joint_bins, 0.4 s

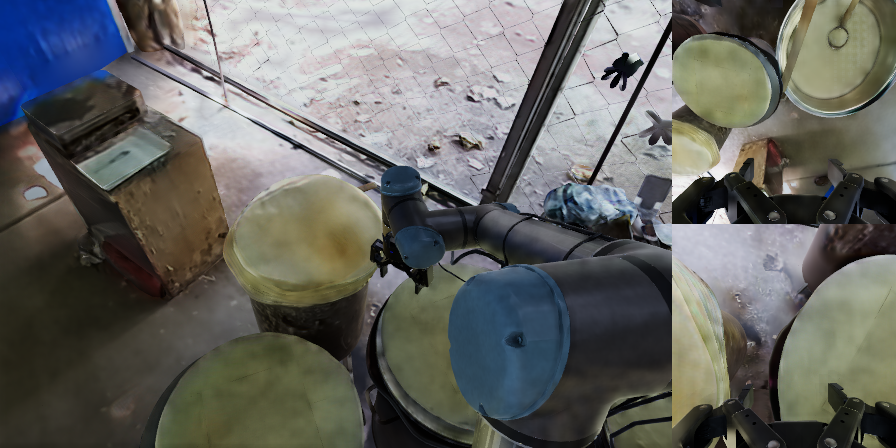R joints 63 -70 108 -122 -95 -135, 522 -385 53, -13 -4 -99, -94 -32 14, 88. L joints 71 -125 111 -104 -81 -16, 386 294 426, 49 0 -87, 1 100 1, 88. Camera 160 58 895, 54 -38 -75, -58 -82 0

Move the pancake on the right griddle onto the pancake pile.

128 128 128 128 128 128 152 128 128 128 128 128 128 255
